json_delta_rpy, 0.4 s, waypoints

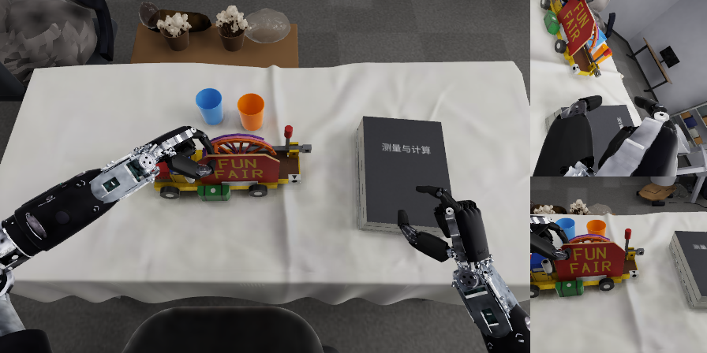R 323 -278 199, 78 59 -22, 51 -39 76, 43, tips 28 8 145, 17 73 142, 2 26 75, -14 30 76, -32 34 79. L 436 73 147, 3 -77 -64, 100 3 1, 5, tips -16 35 137, -5 64 133, 6 33 70, 22 35 69, 39 39 69. Camera 112 -23 772, 42 0 -91, -1 -100 0

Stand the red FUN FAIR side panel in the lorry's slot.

{"right": {"position": {"x": 0.0, "y": -0.1, "z": -0.2}, "grip": 0.51, "thumb": {"thumb_x": 0.0, "thumb_y": 0.4, "thumb_z": -0.1}, "index": {"index_x": 0.0, "index_y": -0.2, "index_z": 0.0}, "middle": {"middle_x": 0.0, "middle_y": 0.0, "middle_z": -0.1}}, "left": {"position": {"x": -0.3, "y": -0.6, "z": -8.1}, "rotation": {"roll": 0.1, "pitch": 0.0, "yaw": -0.1}, "grip": 0.00, "thumb": {"thumb_x": 0.0, "thumb_y": -0.2, "thumb_z": 0.1}, "index": {"index_x": 0.0, "index_y": -0.2, "index_z": -0.1}}}
